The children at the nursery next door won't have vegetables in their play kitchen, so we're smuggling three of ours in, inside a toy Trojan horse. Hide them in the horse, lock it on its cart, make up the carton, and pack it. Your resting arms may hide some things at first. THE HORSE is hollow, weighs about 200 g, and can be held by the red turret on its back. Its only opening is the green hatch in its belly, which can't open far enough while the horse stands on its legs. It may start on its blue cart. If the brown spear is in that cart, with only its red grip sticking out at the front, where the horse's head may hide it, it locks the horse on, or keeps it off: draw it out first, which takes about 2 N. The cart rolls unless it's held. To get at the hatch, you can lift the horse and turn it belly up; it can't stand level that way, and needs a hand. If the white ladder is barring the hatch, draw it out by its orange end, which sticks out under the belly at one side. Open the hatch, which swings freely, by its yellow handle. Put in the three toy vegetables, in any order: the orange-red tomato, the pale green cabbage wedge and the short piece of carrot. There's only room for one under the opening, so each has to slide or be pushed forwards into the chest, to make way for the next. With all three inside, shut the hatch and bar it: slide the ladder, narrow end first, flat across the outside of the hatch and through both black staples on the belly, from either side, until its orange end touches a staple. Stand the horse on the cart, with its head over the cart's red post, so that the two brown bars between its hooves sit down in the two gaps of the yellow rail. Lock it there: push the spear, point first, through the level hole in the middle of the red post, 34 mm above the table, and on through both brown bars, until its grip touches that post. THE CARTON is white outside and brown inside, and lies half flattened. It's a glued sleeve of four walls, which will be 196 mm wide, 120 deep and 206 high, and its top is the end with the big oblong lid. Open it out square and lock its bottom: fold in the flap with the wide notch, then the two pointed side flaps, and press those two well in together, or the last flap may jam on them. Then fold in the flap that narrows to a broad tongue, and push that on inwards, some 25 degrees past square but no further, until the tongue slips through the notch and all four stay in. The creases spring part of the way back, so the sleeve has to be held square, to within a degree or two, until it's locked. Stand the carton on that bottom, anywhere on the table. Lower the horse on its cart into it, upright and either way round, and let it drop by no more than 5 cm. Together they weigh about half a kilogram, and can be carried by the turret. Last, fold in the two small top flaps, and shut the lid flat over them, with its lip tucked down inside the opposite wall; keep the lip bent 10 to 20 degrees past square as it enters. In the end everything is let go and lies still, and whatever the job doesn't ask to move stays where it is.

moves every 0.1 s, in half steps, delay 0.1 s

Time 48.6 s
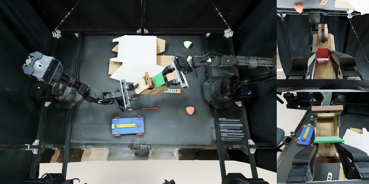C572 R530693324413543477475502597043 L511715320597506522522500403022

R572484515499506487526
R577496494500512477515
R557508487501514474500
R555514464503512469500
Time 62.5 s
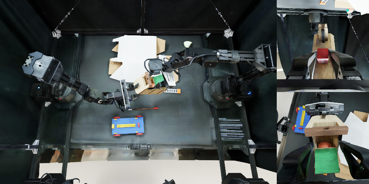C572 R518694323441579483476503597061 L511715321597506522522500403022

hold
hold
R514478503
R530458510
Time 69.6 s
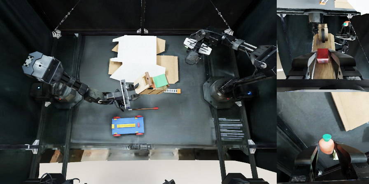C572 R581730378493600494415497552031 L511715321597506522522500403022

R452384463487524518490
R452382463489524517490
R451382461490522519490
R450384459488522519490
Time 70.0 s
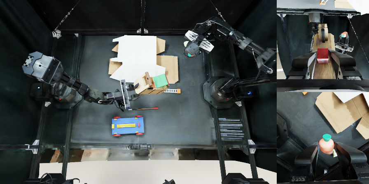C572 R574711371483598488424495565031 L511715321597506522522500403022

R448384458488522519490
R446386454487524518490
R438400442488524519490
R427412431487524522490
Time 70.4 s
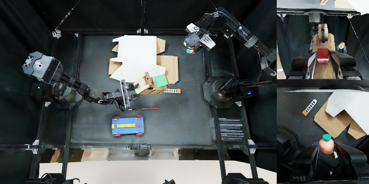C572 R566693364472595484437495578031 L511715321597506522522500403022

R416438420486524520490
R411456416486524520490
R405472412487522522490
R405482412489522521490
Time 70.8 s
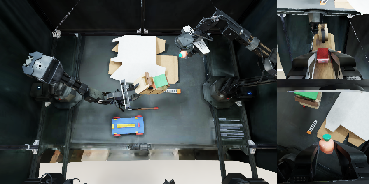C572 R551686350461590481451497587031 L511715321597506522522500403022

R409486413488522519490
R409490413487522518490
R413494417487522516490
R417494422489520517490
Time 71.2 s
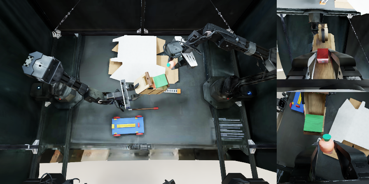C572 R536685336450584481465500594031 L511715321597506522522500403022

R430496434490516514490
R441492445492514514490
R458490462495510510490
R468486472497506510490
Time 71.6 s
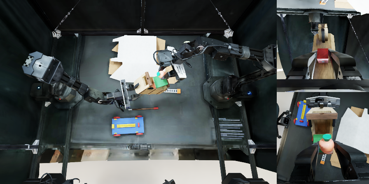C572 R526686326444581483474503597031 L511715321597506522522500403022

R480484482497504508490
R486482490498502507490
R490482495498502507490
R492482495498500507490
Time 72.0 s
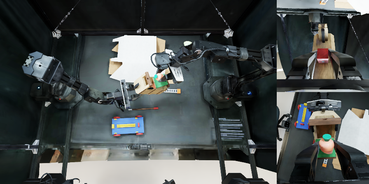C572 R525687325443580483476503597031 L511715321597506522522500403022

R491480493498500507490
R493482494
R493482494
R492482495
R493482494
R493482494
R493482494
R492480495500500506490
R492482495
R493482494
R493482492
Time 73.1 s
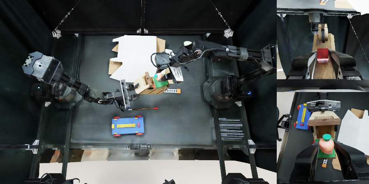C572 R524686325443580483476503597031 L511715321597506522522500403022

R493482492
R493482492
R493482494
R493482494
R493482494
R493482492
R493482492
R493484494
R493486494
R493486494
R495488493
R496488495
R497486497
R486504492498500505490
R481516488496500506490
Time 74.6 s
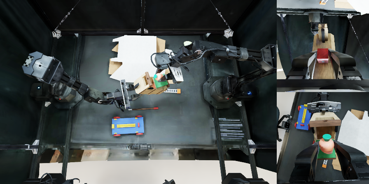C572 R523686324441579483476503597031 L511715321597506522522500403022

R475532486
R475536484
R475532484
R475528486
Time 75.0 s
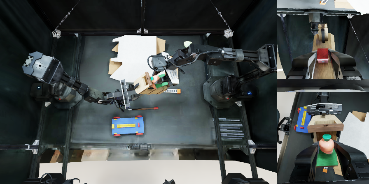C572 R519691323441579482476504597031 L511715321597506522522500403022

R481524488
R486520490
R490514491
R493510492
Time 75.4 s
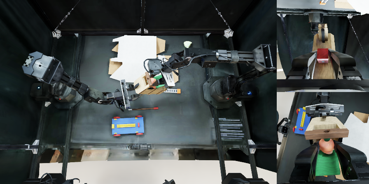C572 R516695322440578482476504597031 L511715321597507522522500403022

R495506493
R497502493
R499498492
R499498496
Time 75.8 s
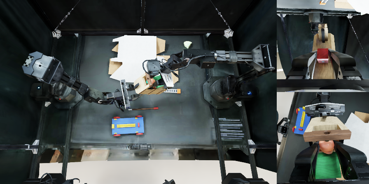C572 R516696322441579482476504597031 L511715321597507522522500403022

R499498496499498503514
R499500496499498503511
R499498496499500503507
R499498496501500502506
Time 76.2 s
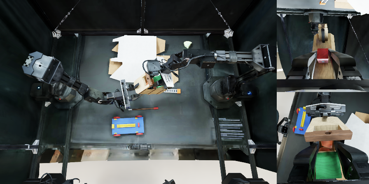C572 R516696322441578482475504597035 L511715321597507522522500403022

R499496496501500502506
R508484499501500502506
R519472504501500502506
R540444510499500503506
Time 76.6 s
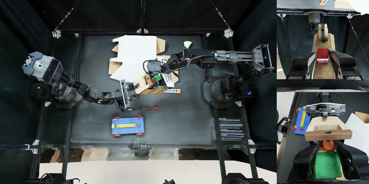C572 R517695322441579482475504597038 L511715320597506522522500402022

R555422522
R564430555499508498522
R566452580499514492522
R567476597499520487513
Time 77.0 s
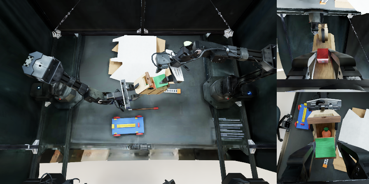C572 R528687329444581483478505598061 L511715320597506522522500403022

R566484601499522485500
R565490599499520485500
R565496599499520485500
R564512596498520484500
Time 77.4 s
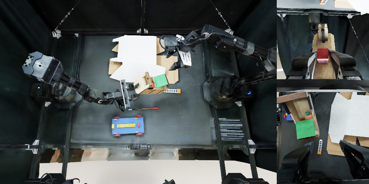C572 R540687348452587489492508599063 L511715321597506522522500403022

R561522594498522484500
R559542589498522484500
R558560585499520481500
R558576581499520479500
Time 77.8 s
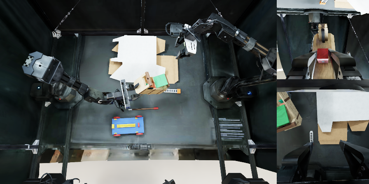C572 R552695366462592495508508599063 L511715321597506522522500403022

R556580579499520479500
R556580579497520482500
R556580579497520482500
R556578579499522481500
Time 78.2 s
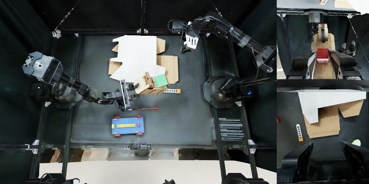C572 R562709380473596498521508597063 L511715321597506522522500403022

R555578578499520479500
R557576577499520481500
R558576579499520481500
R558576579499520481500
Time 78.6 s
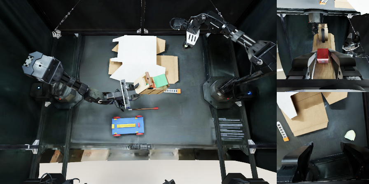C572 R570721392483599500532506594063 L511715321597506522522500403022

R556574579499520481500
R552570576500518483500
R546560577503518484500
R538546567504516488500
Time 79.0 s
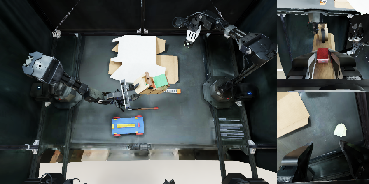C572 R580735405495600499543503590063 L511715321597506522522500403022

R533536558503514490500
R523522543502510495500
R516514532503508497500
R507502519504506499500
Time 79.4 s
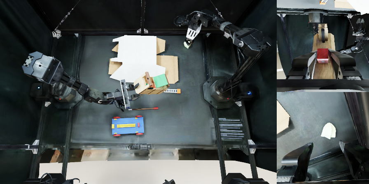C572 R585741412500600499548501588063 L511715321597506522522500403022

R501496513
R500492511
R499492509
R499492509
R499492509
R499492509
R500492506
R498490507
R500492506
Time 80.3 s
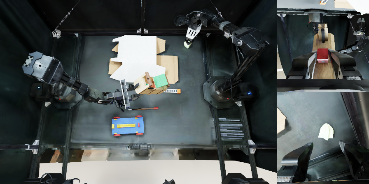C572 R585741413501600499549500587063 L511715321597506522522500403022

R500492506
R500492504
R500492504
R500494504
R500492504
R501492504
R500492504
R501494504
R500492504
R500492504
R501492504
R501494504
R501494504
R501492504
R501494504
R503514501502508499500
R506534500503518501500
R507550495500516500500
R505550496500510500500
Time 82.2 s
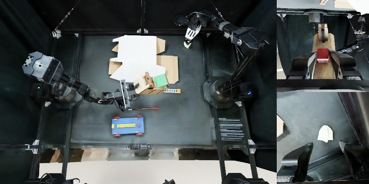C572 R585746414500600501555499583063 L511715321597506522522500403022

R506542493
R504534494
R505524496
R505518496
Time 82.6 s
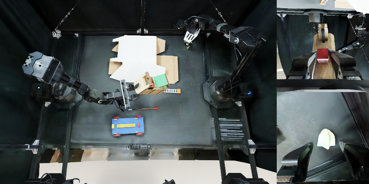C572 R585752413500600501557499582063 L511715321597506522522500403022

R505510496
R505504496
R505502496
R505502496
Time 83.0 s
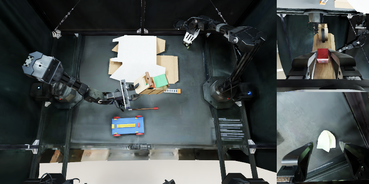C572 R585753414500600501557499582063 L511715321597506522522500403022

R505502496500502500460
R505502496500502500460
R504502494499502498473
R505500496500500500482
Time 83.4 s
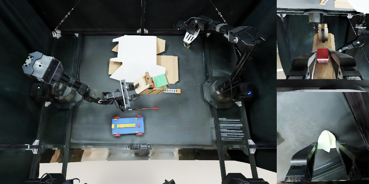C572 R585753414501600501557499582040 L511715321597506522522500403022

R505500496500500500483
R505500496500500500483
R503500497
R504500494
R503472497 L503500501501500497490
R503448497 L506498500502500493490
R499408496501496502490 L510498503502498489490
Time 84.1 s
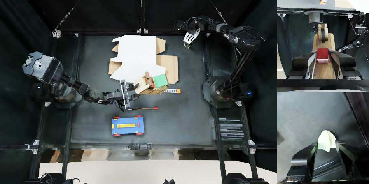C572 R586749412501600499557500582040 L511715320597504522522500403022

R493378498504492505490 L515498505503498486490
R487366494505488507490 L517496504504500483490
R484364487505484509490 L515492507504500483490
R484368485504482509490 L515492507504500483490
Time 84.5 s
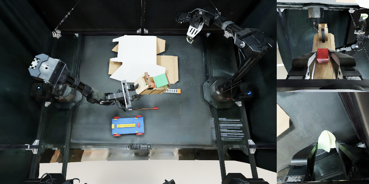C572 R585731411499600500553501585040 L513714321597496522522500402022

R482368481504482509490 L515492505504498483490
R480370480504480509490 L515492505504498483490
R481370477504480509490 L515490505502500482490
R481370477504480509490 L514490508502500482490
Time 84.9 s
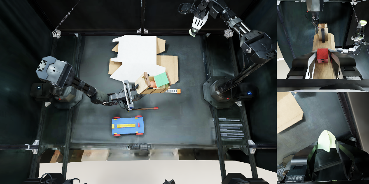C572 R583710408495600500543503590040 L516713321597486522522500402022

R481370477504482509490 L514490508502498482490
R480370475504480509490 L512490508504498483490
R481370473502480510490 L511492507504498483490
R471380457502478510490 L511492507503500486490
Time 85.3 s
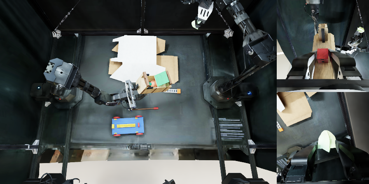C572 R580688405490599500534504594040 L518712322595476522522500403022

R462392444502476510490 L509492507502500489490
R443424423502476510490 L506494504501500491490
R436446409502476510490 L504494505500498494490
R429470398501478508490 L503496503
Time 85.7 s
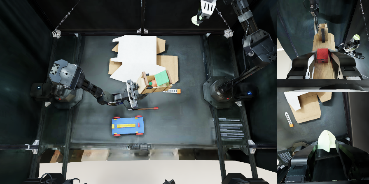C572 R572675394486599498521505598040 L519711322593471521522500402022

R431484396501480508490 L501498504
R430496394499480509490
R431498396499482509490 L501498504
R432498395499482509490 L500498504
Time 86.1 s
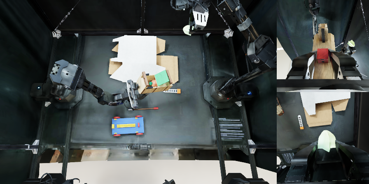C572 R558673374481598496509506599040 L519711322593471521522500402022

R432500395501480508490 L500498504
R432498395501480508490 L500500504
R432498395500480506490
R433498397501482508490 L500500504
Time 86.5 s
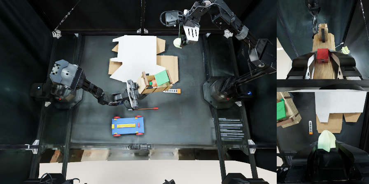C572 R547673358478597494498506600040 L519711322593471521522500402022

R429498398501482508490
R426498402502482510490
R428500401499482509490
R430506407499482509490
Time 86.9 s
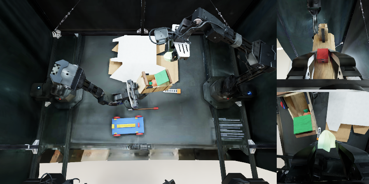C572 R535674341475596491488506599040 L519711322593470522522500403022

R436510411501484508490
R448514425501486508490
R458514439501488508490
R467510459500492506490
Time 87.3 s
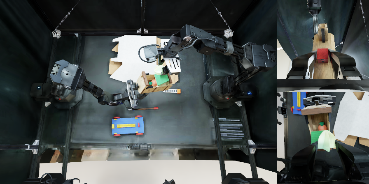C572 R525677327472595489479505598040 L519711322593470522522500403022

R479506472500496504490
R487500483
R494496489
R498494494
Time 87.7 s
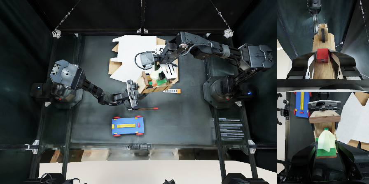C572 R523678324472595489477505597040 L519711322593470522523500403022

R498492494
R498494494
R498494494
R498494494
R498494494
R499494496
R499494496
R499494498
R499496498
R499496498
R499494498
R500494500
R499496498
R499496498
R500496500
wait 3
R500496500
R501496497
R499496498
hold
R497510499500498500490
R492522497
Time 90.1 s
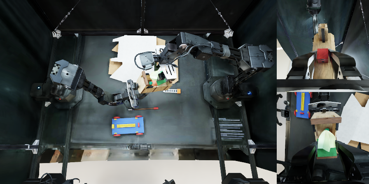C572 R522678324470595489477504597040 L519711322593470522523500403022

R490536495499498496490
R490548495500496494490
R492548495
R493544494
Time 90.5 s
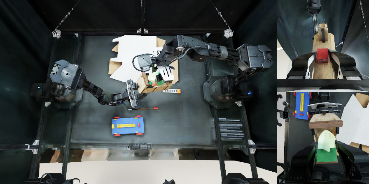C572 R520683324471595488477505597040 L519711322593470522523500403022

R496538495
R496532495
R499524496
R499520498
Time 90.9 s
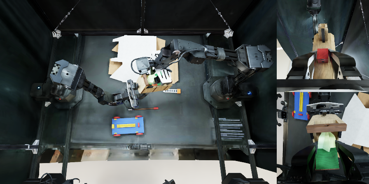C572 R519687323471595488476505597040 L519711322593470522523500403022

R501514497
R504512499
R504512499
R504512499
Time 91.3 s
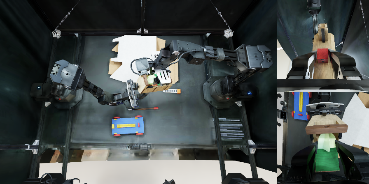C572 R519688323471595488476505597040 L519711322593470522523500403022

R503510497501498497516
R504510499501498497516
R503508497501498497512
R504510499
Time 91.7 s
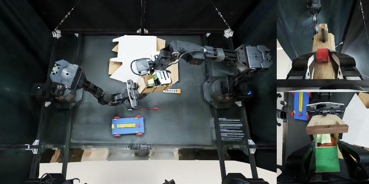C572 R519688323471595488476505597054 L519711322593470522523500403022

R504510499
R504510499
R502508499
R507492502
R510480505
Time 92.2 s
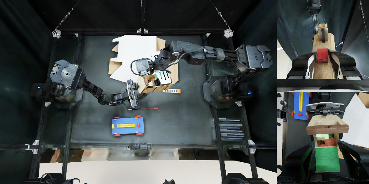C572 R519688323472595488476505597054 L519711322593470522523500403022

R518450508500500500460
R524430512499500503460
R544420520498502505460
R564418523497502508478
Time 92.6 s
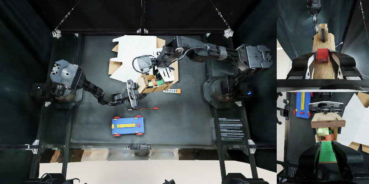C572 R524677324471595488476505597003 L519711322593470522523500403022

R578458524497500510494
R582498525497500510500
R567532519498500505500
R551544515499502503500
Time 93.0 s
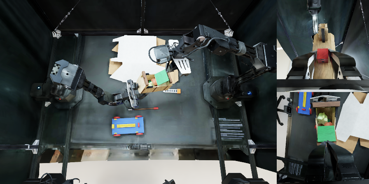C572 R537674327465593487476505597000 L519711322593470522523500403022

R533540509
R522532509498500501500
R514522508
R507516506
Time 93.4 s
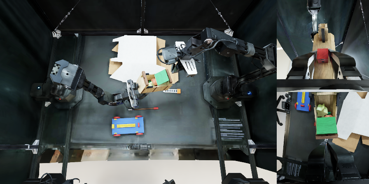C572 R540678328463592486476505597000 L519711322593470522523500403022

R501510504
R503510503
R503510503
R503510503
R501508504
R501508504
R501508504
R503510503
R503510503
R501508504
R501508504
R501510504
R501508504
R503510503
R501508504
R502508506
R501510504
R501508504
R501510504
R503510503
R501508504
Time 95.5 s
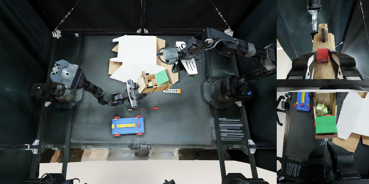C572 R541678328464592486476505597000 L519711322593470522523500403022

R501508502
R501506502
R503508501
R498520501
R496534500
R493540498
R493540498
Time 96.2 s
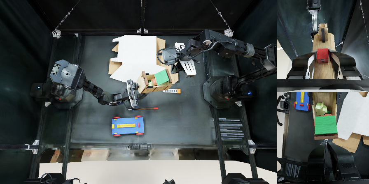C572 R539683329464592486476505597000 L519711322593470522523499403022

R494532496
R496526495
R496520495
R499516496
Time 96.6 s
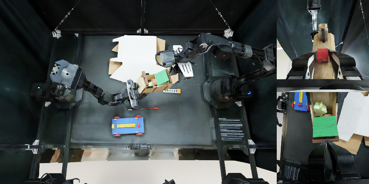C572 R539686328463592486477505597000 L519711322593470522523500403022

R500514496
R500512496
R490508495
R480508493
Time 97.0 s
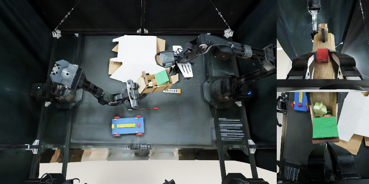C572 R538686328463592486477505597000 L519711322593471522523500403022

R466500489498498505500
R456494487497500514500 L500496500
R454488485493500522500 L500496500
R453480484492500529500
